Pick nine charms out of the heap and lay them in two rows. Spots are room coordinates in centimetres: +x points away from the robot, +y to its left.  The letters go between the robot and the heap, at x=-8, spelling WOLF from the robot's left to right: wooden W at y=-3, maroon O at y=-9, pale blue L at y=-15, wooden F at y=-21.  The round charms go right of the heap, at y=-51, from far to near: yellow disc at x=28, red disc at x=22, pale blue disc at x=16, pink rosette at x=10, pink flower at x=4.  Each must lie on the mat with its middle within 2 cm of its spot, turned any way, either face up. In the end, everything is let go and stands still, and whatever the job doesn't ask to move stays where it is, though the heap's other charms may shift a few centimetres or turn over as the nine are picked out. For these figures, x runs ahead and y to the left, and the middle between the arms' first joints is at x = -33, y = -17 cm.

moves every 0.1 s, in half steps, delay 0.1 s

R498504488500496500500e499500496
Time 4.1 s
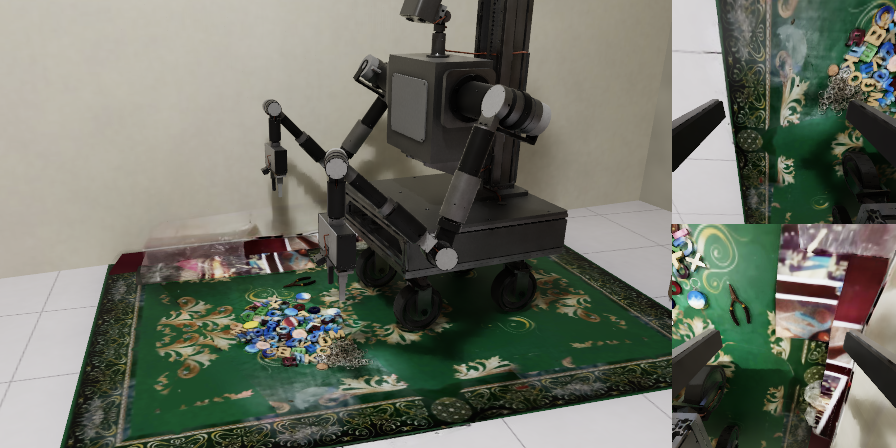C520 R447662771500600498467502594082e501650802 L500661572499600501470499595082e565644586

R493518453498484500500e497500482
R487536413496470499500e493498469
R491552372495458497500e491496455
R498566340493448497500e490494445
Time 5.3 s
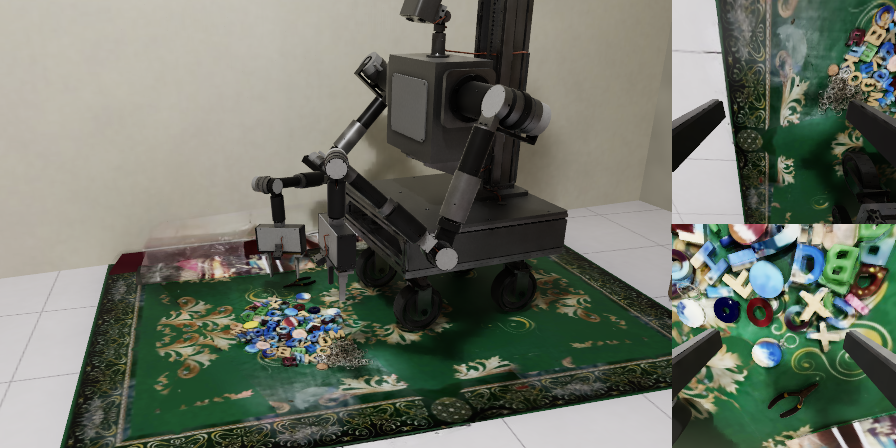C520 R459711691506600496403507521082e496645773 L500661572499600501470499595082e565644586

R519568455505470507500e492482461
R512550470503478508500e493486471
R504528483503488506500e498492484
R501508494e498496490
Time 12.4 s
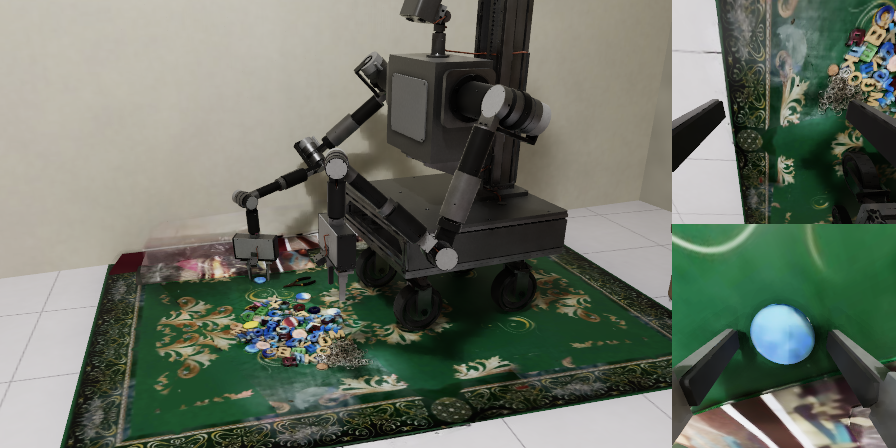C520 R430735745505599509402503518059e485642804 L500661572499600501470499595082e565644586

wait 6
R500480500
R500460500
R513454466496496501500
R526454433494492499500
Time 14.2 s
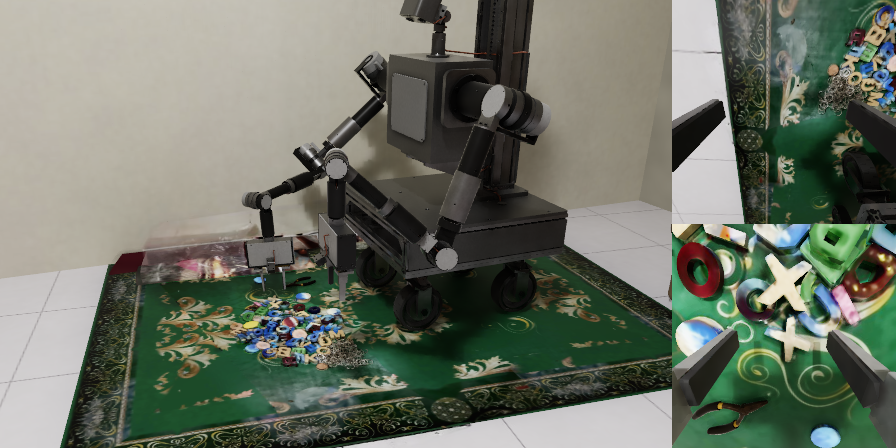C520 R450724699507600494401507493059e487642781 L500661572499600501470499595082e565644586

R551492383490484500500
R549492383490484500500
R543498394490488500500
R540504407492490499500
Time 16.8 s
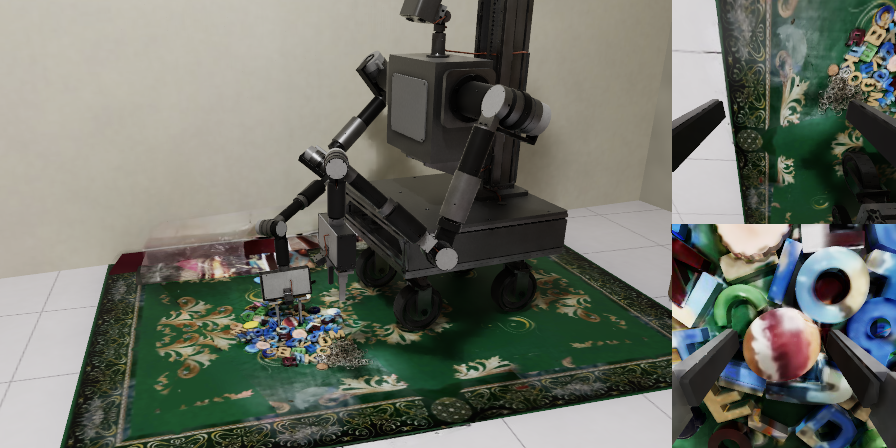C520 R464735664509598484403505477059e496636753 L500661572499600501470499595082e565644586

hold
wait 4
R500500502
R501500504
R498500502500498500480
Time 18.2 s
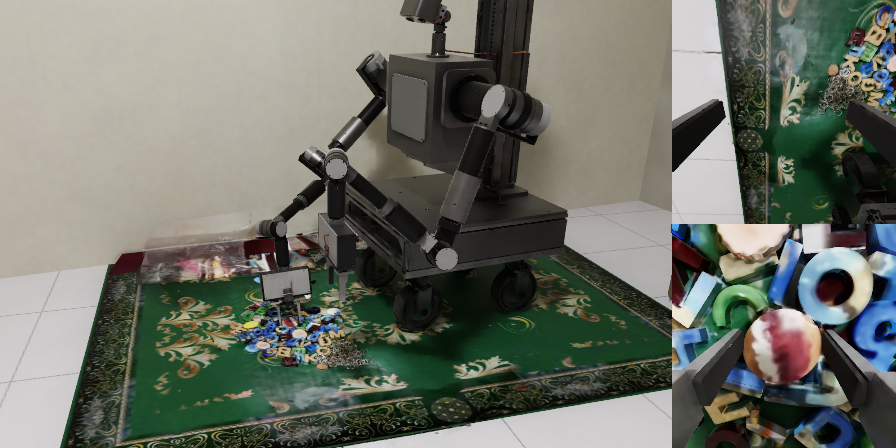C520 R464735664509598484403505476051e496636753 L500661572499600501470499595082e565644586

R500470500
R498464500
R498472500
R498482500
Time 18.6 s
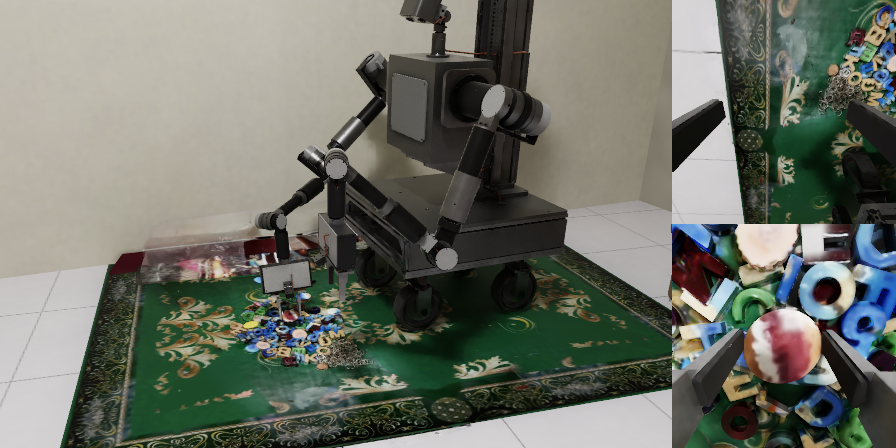C520 R464728664509598484403505475051e494636755 L500661572499600501470499595082e565644586

R498492500
hold
hold
hold
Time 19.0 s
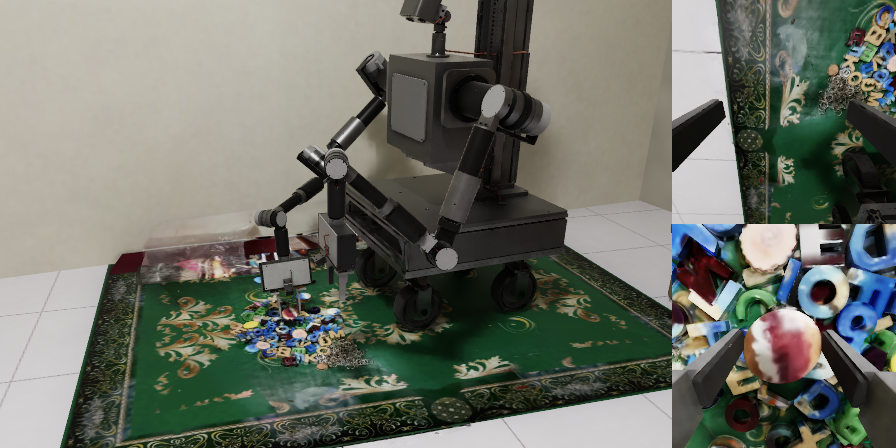C520 R464727664509598484403505475051e494637757 L500661572499600501470499595082e565644586

R487498520500506500507
R475498538502512500500
R458500567503526504500
R441500592503538506500
R435500605503548506500
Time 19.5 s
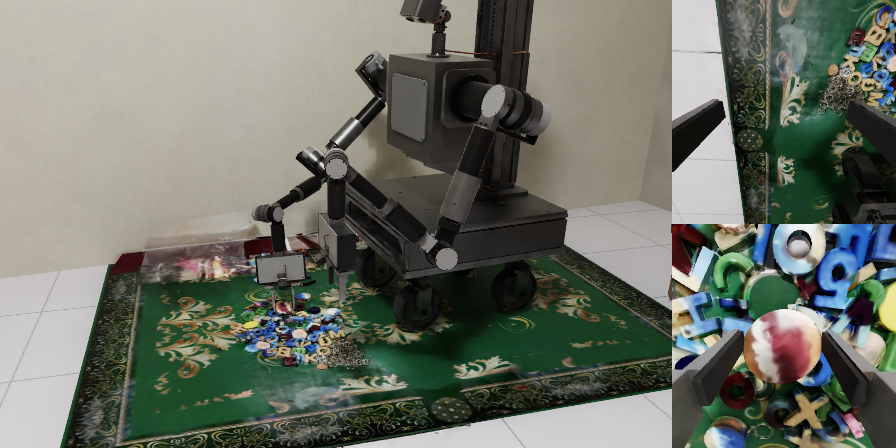C520 R457726674505599484401503490051e492640766 L500661572499600501470499595082e565644586

R428504614505558505500
R428502614503564506500
R426500614499566508500
R430500614497566509500
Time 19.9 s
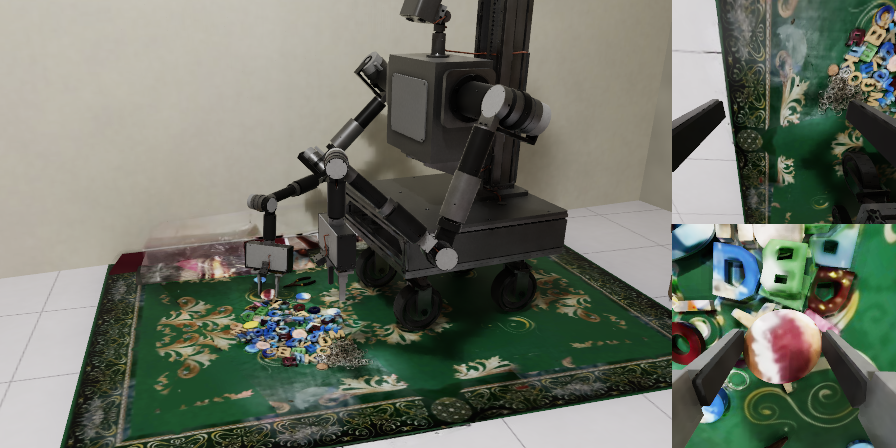C520 R442726698494599487406499535051e492645785 L500661572499600501470499595082e565644586

R432500613495566509500
R432500613495564509500
R432500613493560507500
R434506609491550507500
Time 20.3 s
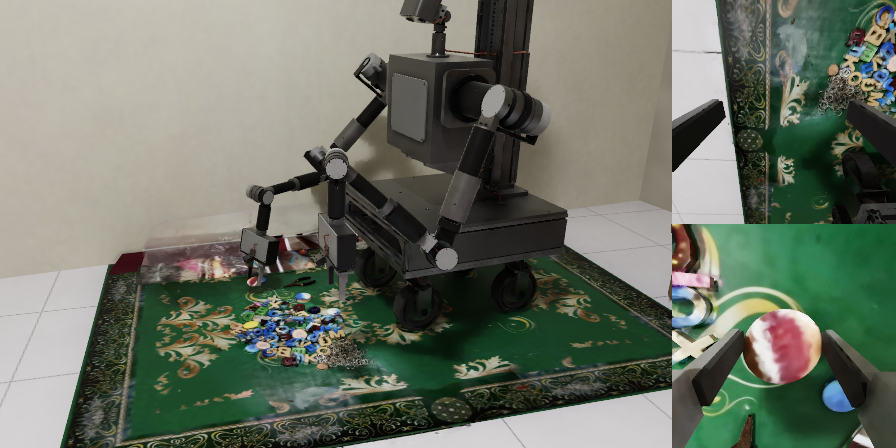C520 R427725722481598490435496576051e496648800 L500661572499600501470499595082e565644586

R437510607493542507500
R462528567496528503500
R486546528498514500500
R497540509
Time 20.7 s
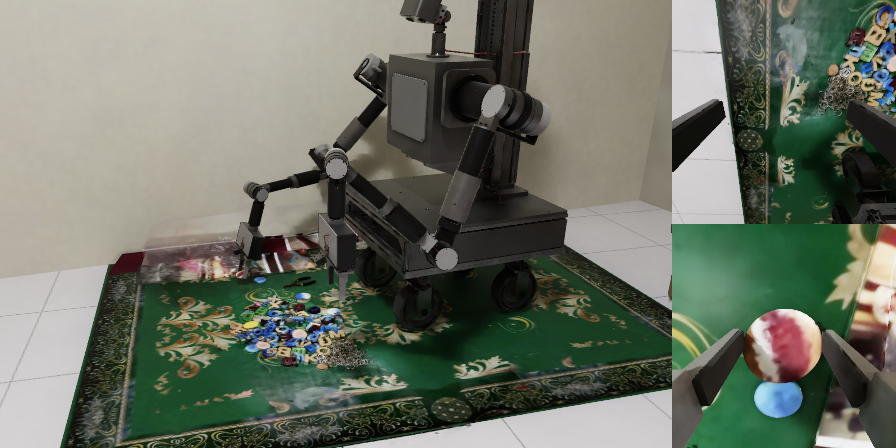C520 R415729740474596491459497591051e498649809 L500661572499600501470499595082e565644586

R500526502
R502512500500500500514
R502504500500500500514
hold
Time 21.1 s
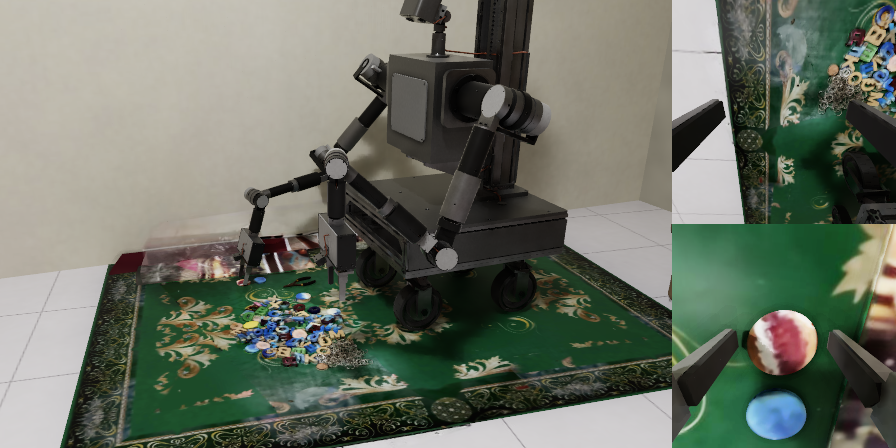C520 R415734741474596491460498592062e499649809 L500661572499600501470499595082e565644586

hold
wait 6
R500478500
R500456498
R507454454496494501494
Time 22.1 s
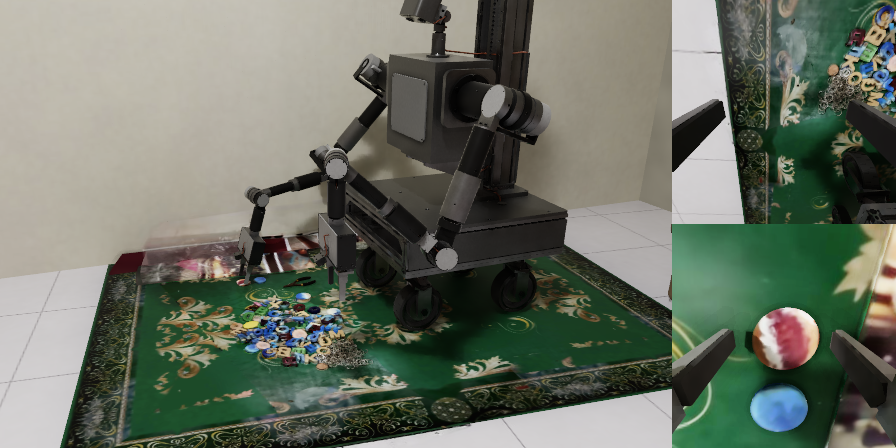C520 R416732740474596491459498591064e499649808 L500661572499600501470499595082e565644586

R515462415494488501494
R521474388492482499500
R525486375490478500500
R527490370488476500500
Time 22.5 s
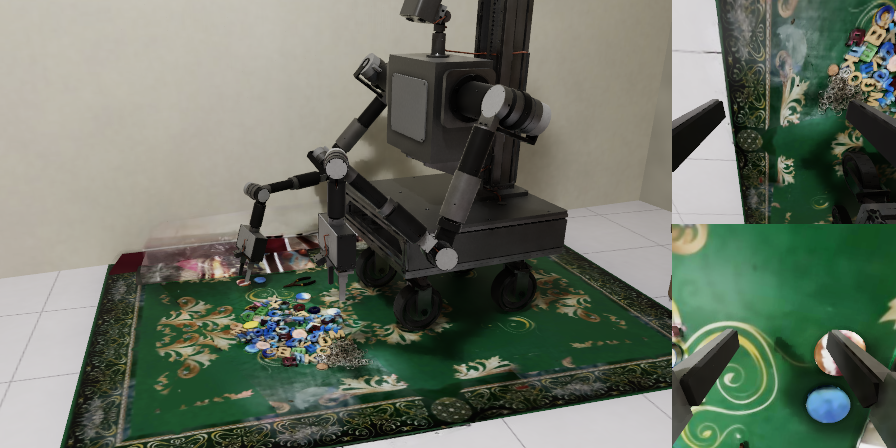C520 R419725722476596484451502587059e497649801 L500661572499600501470499595082e565644586

R527490372488476500500
R525490375488476502500
R525490373486474504500
R527490372488476504500
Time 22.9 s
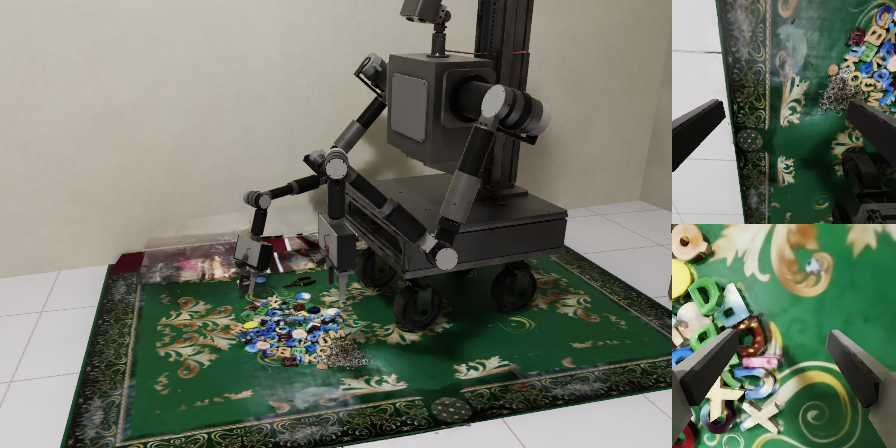C520 R425723694479593471435509576059e496647787 L500661572499600501470499595082e565644586

R527490372488478504500
R526494381490482503500
R524498391492486503500
R516514431494492501500
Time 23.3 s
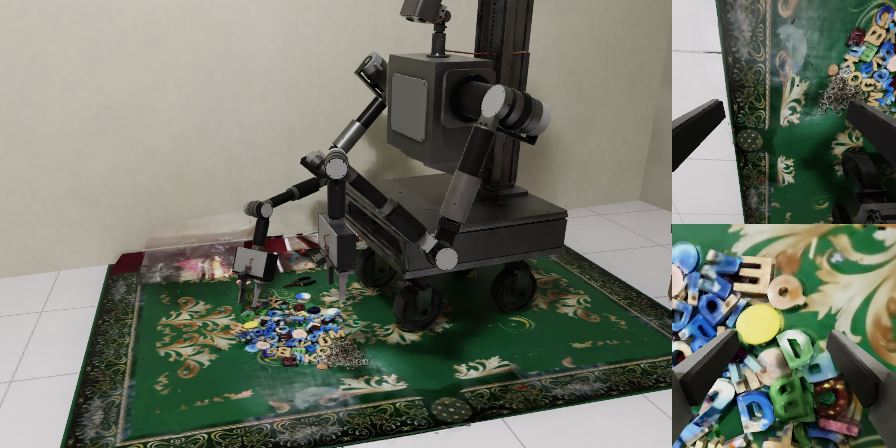C520 R430722668482590460424513564059e495644772 L500661572499600501470499595082e565644586

R509528466498496500500
R502530490
R502524498
R500512500
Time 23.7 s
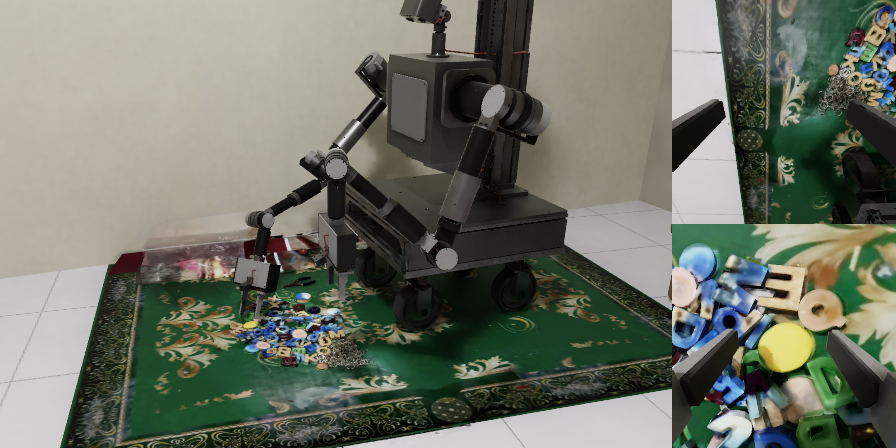C520 R432728661482589459422513562059e495641765 L500661572499600501470499595082e565644586

hold
hold
hold
R502508500
R504516499
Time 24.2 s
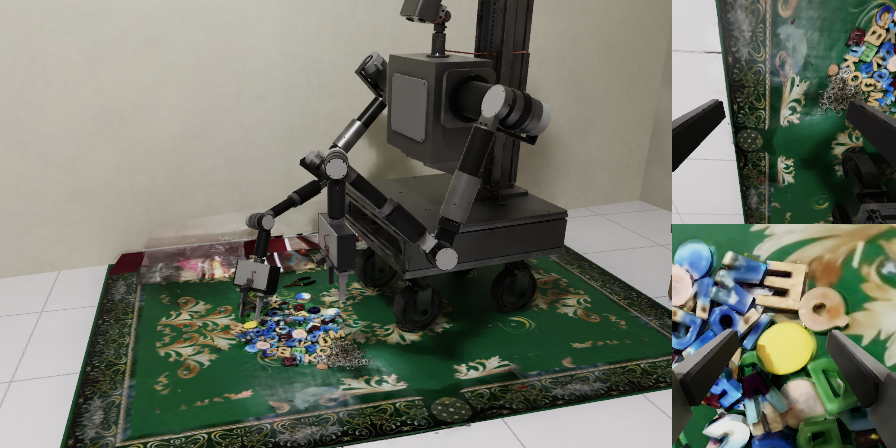C520 R432729661482589458422513562059e496641764 L500661572499600501470499595082e565644586

R502514500
R502512500
R500510500
R500506500
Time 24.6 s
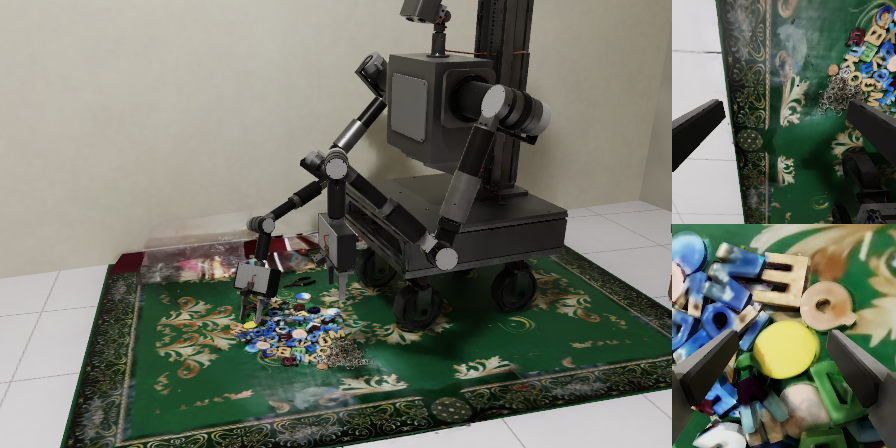C520 R432731661482589458422513562059e496641763 L500661572499600501470499595082e565644586

R500504500
R500506500
R500506500
R502506498
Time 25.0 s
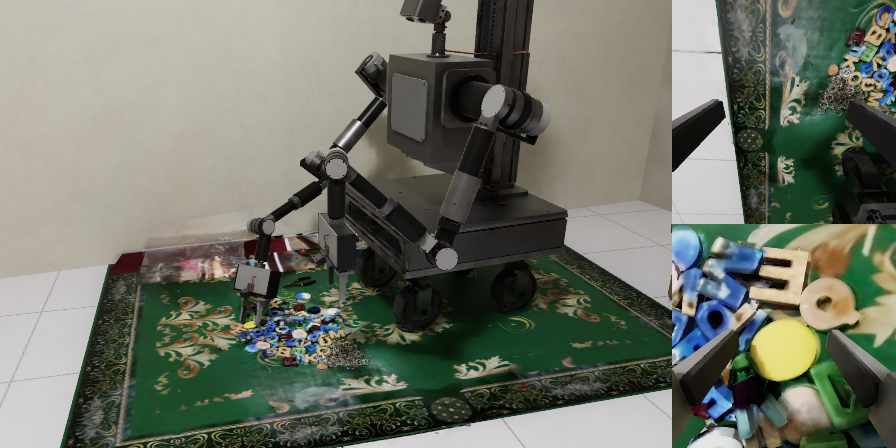C520 R432733661482589458422513562059e496641762 L500661572499600501470499595082e565644586

R502506498
R500506500
R500506500
R500506500
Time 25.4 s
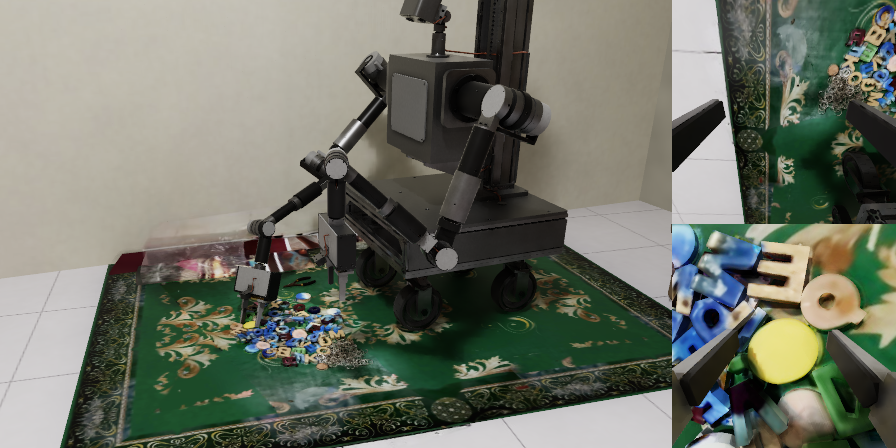C520 R432734661482589458422513562059e496640762 L500661572499600501470499595082e565644586

hold
R500502500
hold
hold
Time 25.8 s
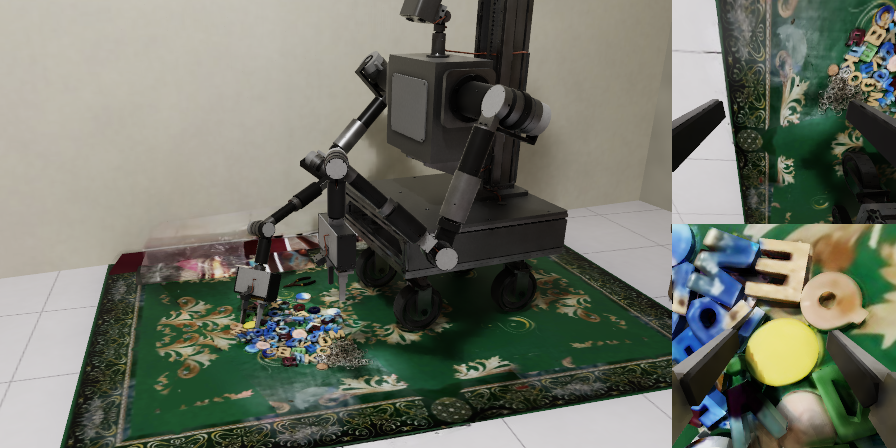C520 R432735661482589458422513562059e496640761 L500661572499600501470499595082e565644586

hold
hold
R502500502
R503500506
R503504504
R500506500
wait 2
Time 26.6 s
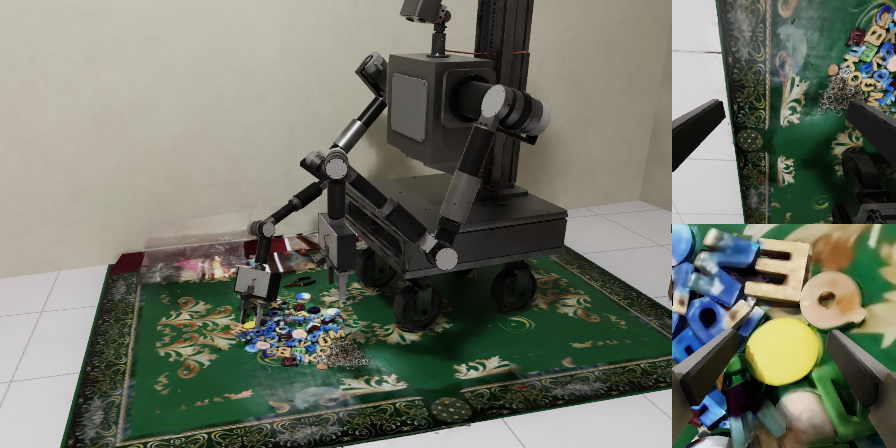C520 R432735661482589458422514562059e496641762 L500661572499600501470499595082e565644586

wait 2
R502492502
R503484504
R500492502
R500500500
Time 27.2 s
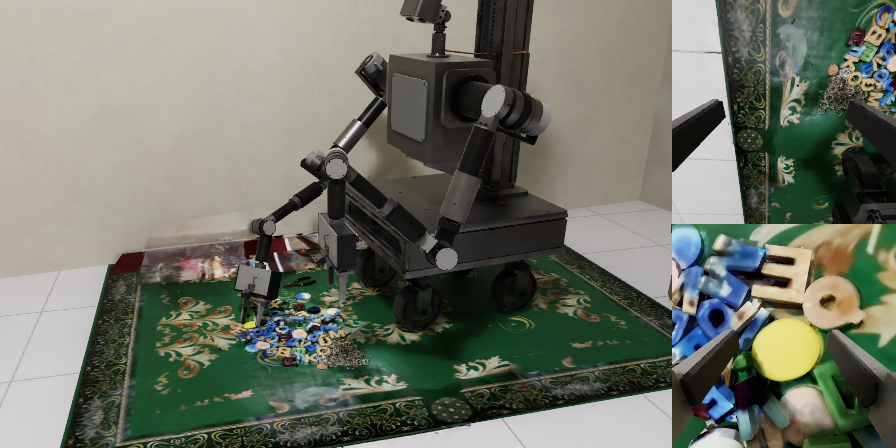C520 R433733661482589458422513561059e497641763 L500661572499600501470499595082e565644586

R500506500
R498508500
R500508500
R502508500
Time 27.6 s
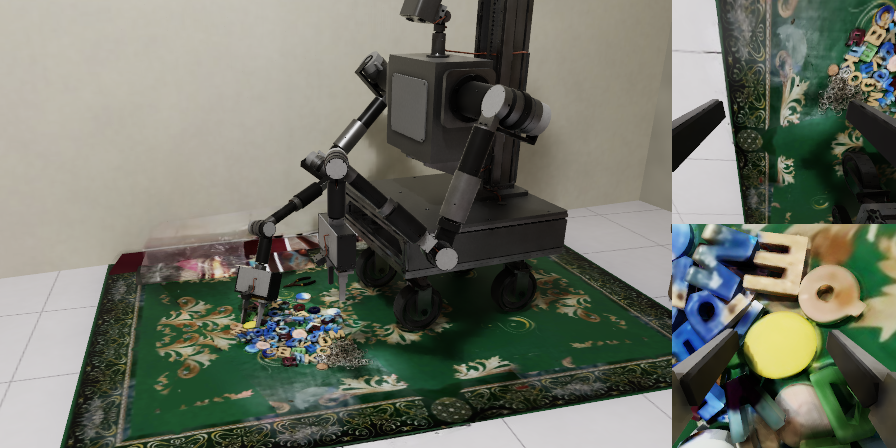C520 R432735662482589458422513562059e497641763 L500661572499600501470499595082e565644586

R502504500
hold
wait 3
R502502500
R502502500500500500477
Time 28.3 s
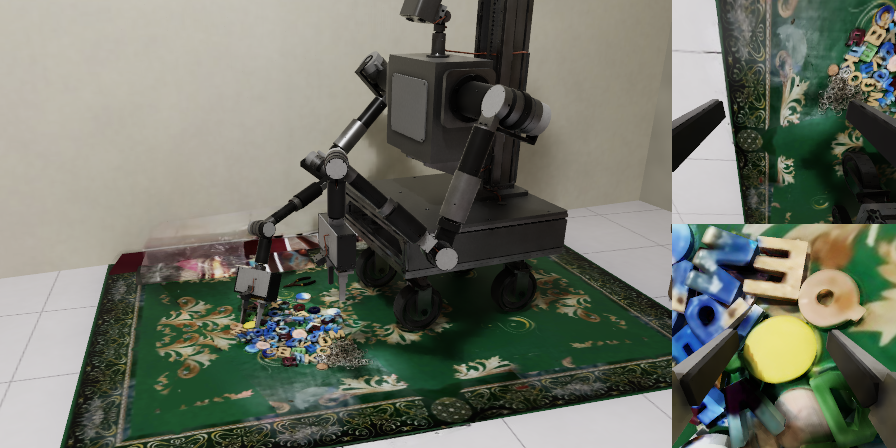C520 R432735662482589458422513562059e496641762 L500661572499600501470499595082e565644586

R500500500500500500477
R500500500500500500489
R500500500500500500489
R500500500500500500489
R502488500
R502478500
